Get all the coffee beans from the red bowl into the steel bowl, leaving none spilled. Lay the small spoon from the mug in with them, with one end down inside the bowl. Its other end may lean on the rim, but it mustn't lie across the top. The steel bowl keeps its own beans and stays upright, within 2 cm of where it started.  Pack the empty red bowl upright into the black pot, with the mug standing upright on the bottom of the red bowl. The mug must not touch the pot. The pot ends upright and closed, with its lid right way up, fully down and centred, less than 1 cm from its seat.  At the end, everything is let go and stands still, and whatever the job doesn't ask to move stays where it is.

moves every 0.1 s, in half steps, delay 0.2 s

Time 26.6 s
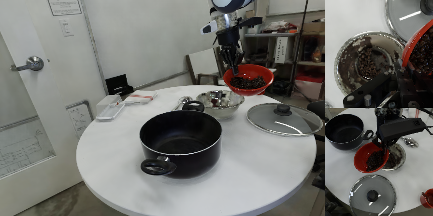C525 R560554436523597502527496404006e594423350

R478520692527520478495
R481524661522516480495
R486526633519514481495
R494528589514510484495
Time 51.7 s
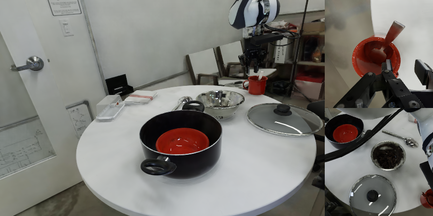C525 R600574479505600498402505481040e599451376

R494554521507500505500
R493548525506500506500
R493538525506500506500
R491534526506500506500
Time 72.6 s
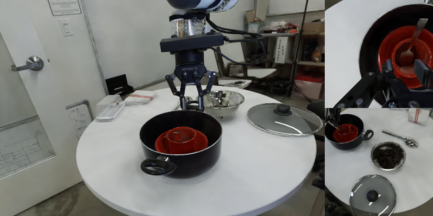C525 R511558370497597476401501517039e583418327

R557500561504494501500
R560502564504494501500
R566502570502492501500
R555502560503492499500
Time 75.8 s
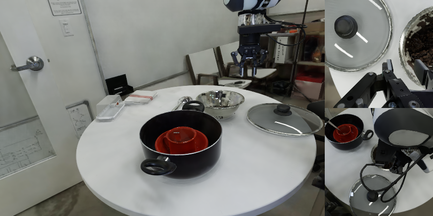C525 R578561438493597478402497520039e597427357

R560518577501490492500
R561518579500490494500
R569518586500490494500
R559518574500490494500
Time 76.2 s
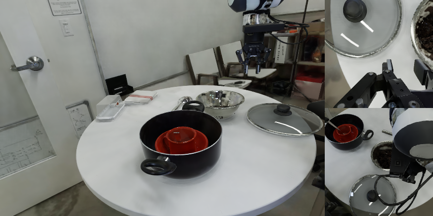C525 R586562446493597478402497520039e599430362

R562518575498490493500
R562520577498490493500
R565520585500490494500
R556520575501490492500
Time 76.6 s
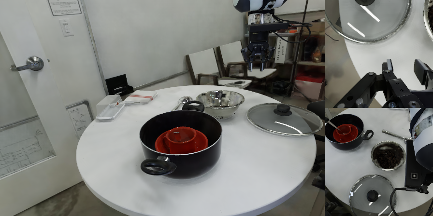C525 R594562455492597478402497521039e601435367

R551532565499488491500
R542542555498488493500
R536548549498488493500
R531550543500488494500
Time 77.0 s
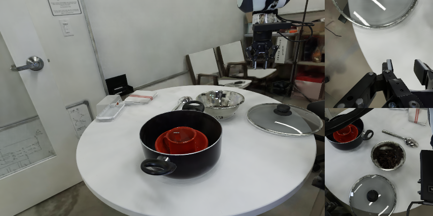C525 R602564463493597478402497521039e604440372

R523542536500490494500
R512538526499490496500
R502534518499490496500
R499534515499490497500
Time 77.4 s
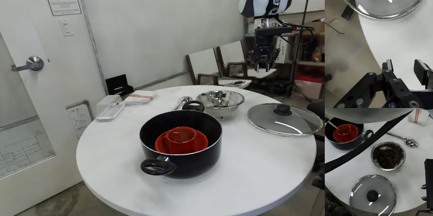C525 R607568466494597478402499521039e605445376

R498534512501490498500
R500534513501490498500
R499534515501490498500
R498532516503492499500
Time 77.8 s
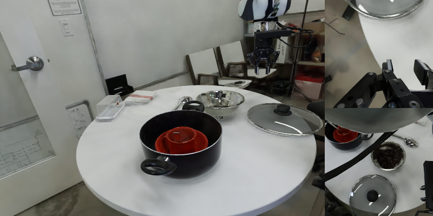C525 R606571466495597477402499520039e605447377

R500528519503492497500
R500524519505492498500
R499520521505492498500
R499518521504492499500
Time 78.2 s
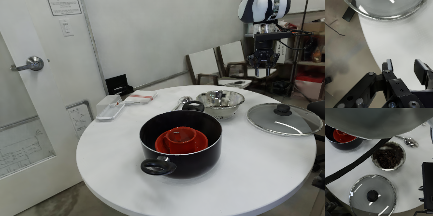C525 R606573465495597476402500520039e605448377

R500518519503492499500
R500518519503492499500
R500516517503492499500
R500514513503494499500
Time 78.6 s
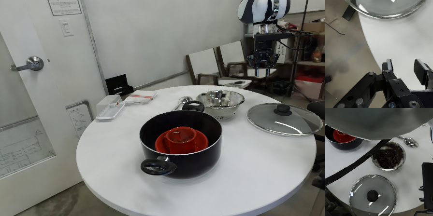C525 R606573466495597477402500518039e604449377

R501508509
R501502504
hold
R500494500
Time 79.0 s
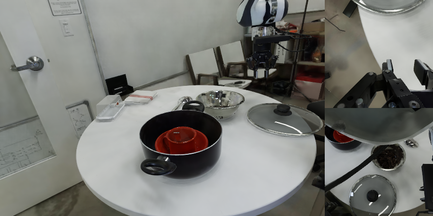C525 R606576468497597478401500516039e604451378

R501496498
R501496496
R500496494
R499496496
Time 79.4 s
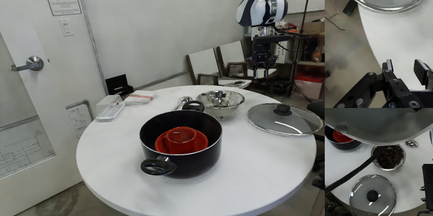C525 R606576468496597478401500516039e604451378

R499496496
R499496496
R499496496
R499496496
R500496494
R500498494
R500496494
R500496494
R500498494
R500498494500502500462
R499498496500500500462
R499498497500500500465
R498498499500500500474
R498500499500500500483
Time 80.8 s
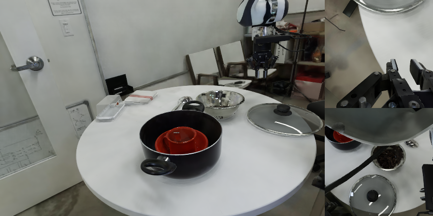C525 R606575468496597478401500516018e604451378

R500500500500500500492
hold
hold
hold
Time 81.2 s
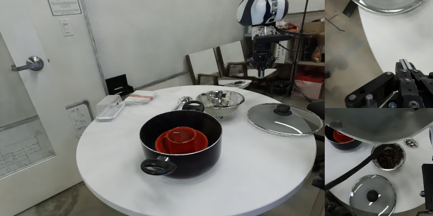C525 R606575468496597478401500516000e604449377

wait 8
R499480497
R498460495
R497414484
R497374473
R478352450503498499500
R462346427506496496500
R426402393515494495500
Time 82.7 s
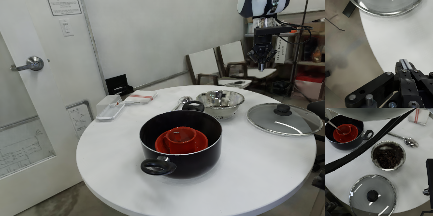C525 R605561467495598479401498516000e604442372

R395458367519492494500
R376508354526490492500
R373532349529490491500
R377536352532488492500
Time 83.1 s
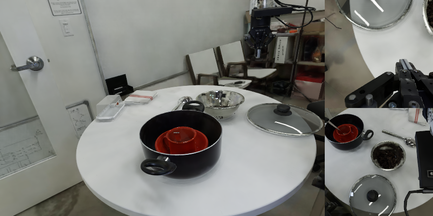C525 R590549454496599487401497512000e601426358

R378530359534488495500
R376522365533488497500
R375518368535488498500
R381526381532490499500
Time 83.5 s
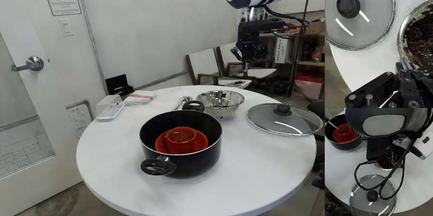C525 R570557432500600502400500505000e596418344

R386538391530490500500
R418560426523494500500
R447578458517496500500
R475578493513498498500
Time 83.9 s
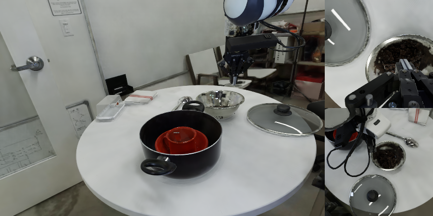C525 R551562413499599515400499499000e590417335

R489574513509500499500
R490560522506502500500
R488548523
R483538524
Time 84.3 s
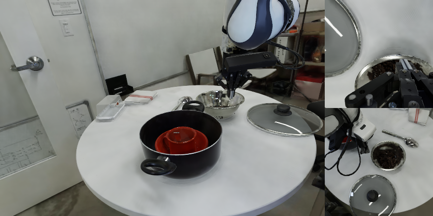C525 R550572409501598519400501497000e584421335

R479534522
R478528520
R478520520
R478516520
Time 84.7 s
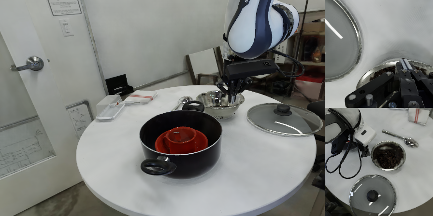C525 R551576409501598519400501498000e582424338

R478512520
R479510518
R481510519
R484510515
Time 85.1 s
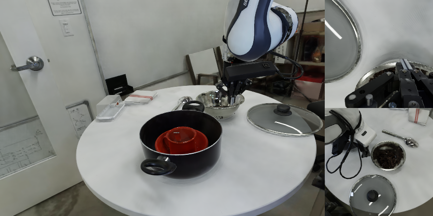C525 R550577410501598520400501498000e581425338

R490510511
R494506506
R497502501
hold
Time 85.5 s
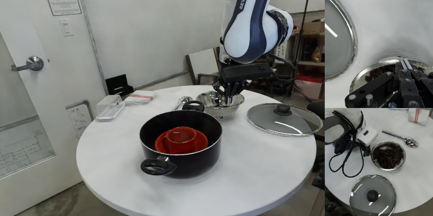C525 R548578412500598521400500498000e580426340

R501496498
R501496498
R501496498
R501496498
R501496498
R501496498
R501496498
R501496498
R501496498
R501496498
R501496498
R501496498
R501496496
R503498497
R503500497
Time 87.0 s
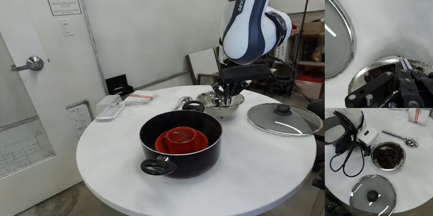C525 R548578412500598521400500498000e580427340

R504500495
R504500495
R503500497
hold
hold
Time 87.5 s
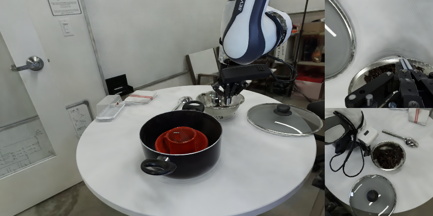C525 R548578412500598521400500498000e580426340

hold
hold
R499482497500500500538
R499464497500500500538
R482434479496500501535
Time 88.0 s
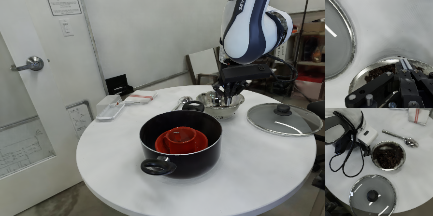C525 R548578412499598521400500498003e581425339

R466410458490502499527
R432412423481506500518
R409426393477508500510
R393448377474510501500
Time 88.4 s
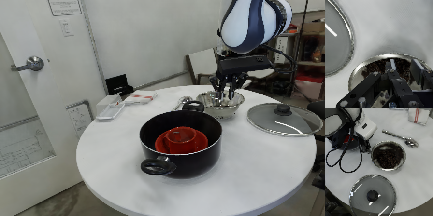C525 R543568408499599517400499500037e583421333

R387466377472512501500
R383478382473512499500
R378484384470514500500
R373486385470514500500
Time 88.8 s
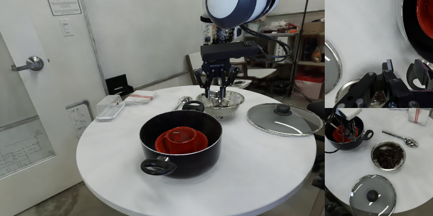C525 R527561387499600503400498505039e587416326

R371486386470514500500
R378490397472514501500
R383496405475512499500
R406508430480510497500
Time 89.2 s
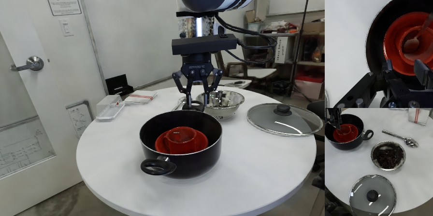C525 R510556367497599487401498511039e585416323

R424514450484508497500
R450520478491506497500
R468522495495506496500
R480522503497504497500
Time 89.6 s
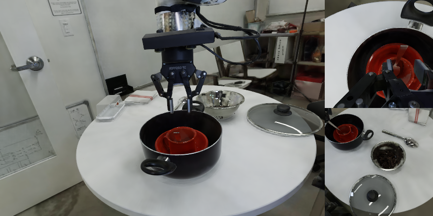C525 R499554357496598479401499514039e583417321

R483520505
R483518505
R483518505
R485518505
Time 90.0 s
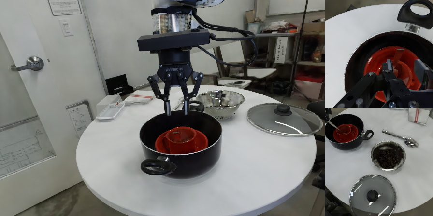C525 R498555356496598478401499515039e581419322

R490514505
R494508504
hold
hold
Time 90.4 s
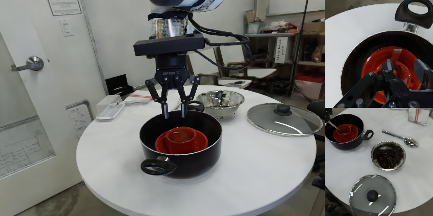C525 R497557357497597478401501516039e579420322

R501494498
R503496497
R503496497
R503496497
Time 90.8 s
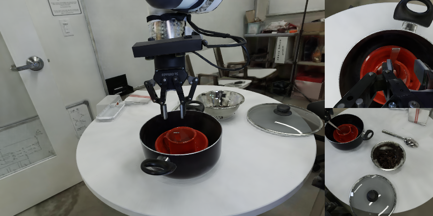C525 R496557357497597478401500516039e578421322

R505496498
R505496498
R505496498
R505496498
R505496498
R505496498
R505496498
R504498499
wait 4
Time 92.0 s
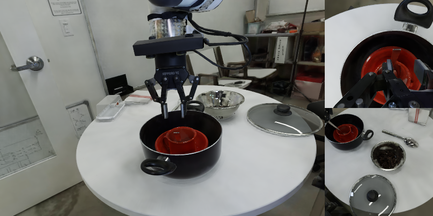C525 R497557357497597477401500516039e579420322

hold
R497518497
R496536492
R495554490
R492564493
R491568497
R489562500
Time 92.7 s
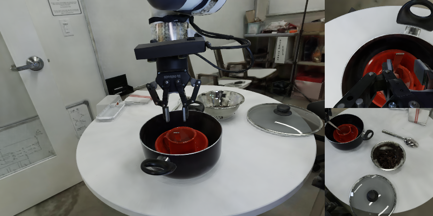C525 R498560355497597476401501517039e578421322

R488550504
R487542506
R487536508
R485534507
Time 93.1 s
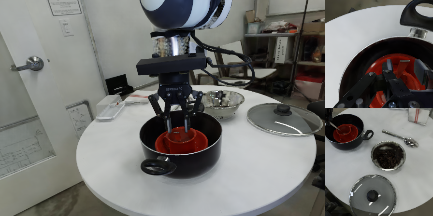C525 R498566353498597477402502518039e575424323

R485536507
R485536507
R485538507
R484532509
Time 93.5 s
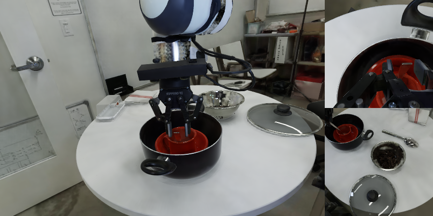C525 R498569352498597477402502518039e574425323

R484526509
R483522511
R483518511
R483518513
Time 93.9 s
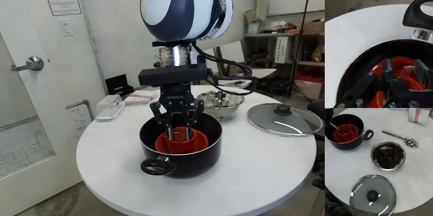C525 R498570352498597477402502518039e573426323

R483518513
R486518510
R489514507
R492508504
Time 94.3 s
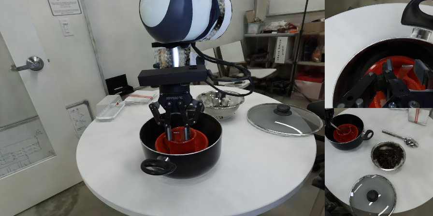C525 R497572353497597477401501517039e572427323

R496502501
hold
R501496498
R503496499
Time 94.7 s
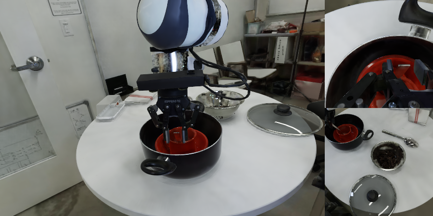C525 R496573354497597478401500516039e571428324

R503496499
R504496499
R504496499
R504496499
R503496499
R503496499
R503496499
R503496499
R503496499
R503496499
R503496499
R505496498
R505498498
R505498498
R505500498
hold
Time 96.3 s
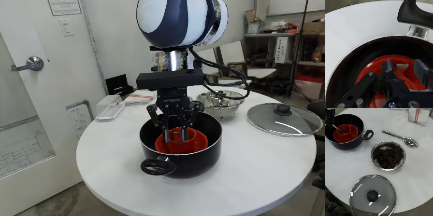C525 R496573354496597478401500516039e571428324

hold
hold
hold
hold
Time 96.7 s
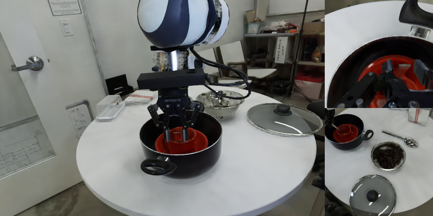C525 R496573353497597478401500516039e571428324

R498500499500500500462
R500500500500500500462
R500500500500500500465
R500500500500500500474
R500500500500500500483
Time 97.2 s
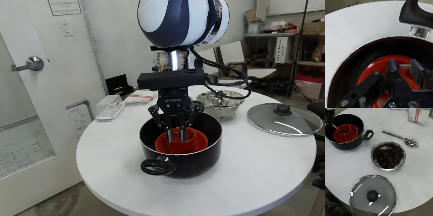C525 R496573353497597478401500516018e571428324

R500500500500500500485
R500500500500500500485
R500500500500500500485
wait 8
R499480497
R498460495
R498414489
R500376481
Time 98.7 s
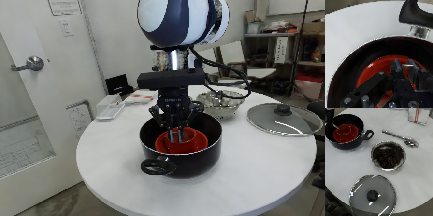C525 R496571353496597477401500516016e573426323

R514340486503500497490
R524320492508500496490
R565362538515498495490
R600414582524496494490
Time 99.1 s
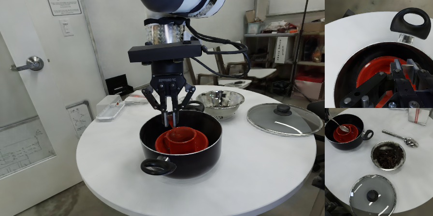C525 R494552351495597477401498515016e581419321

R628474618528494493490
R636512636530492494490
R631528640532490494490
R625532642531486496490
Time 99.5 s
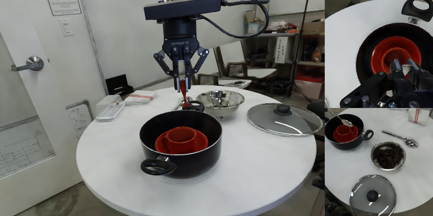C525 R509542366497599488401499512016e593411321

R620536640532486499490
R615538641532484499490
R610550637530484498490
R607560634530484498490
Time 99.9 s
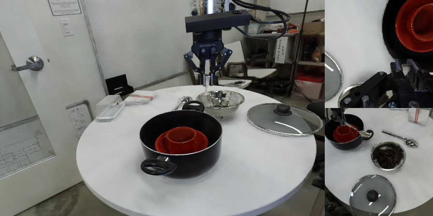C525 R528548387499600502400499507016e597410324

R592580624529484497490
R579598613525486494490
R550608586519488494490
R527614563515490495490
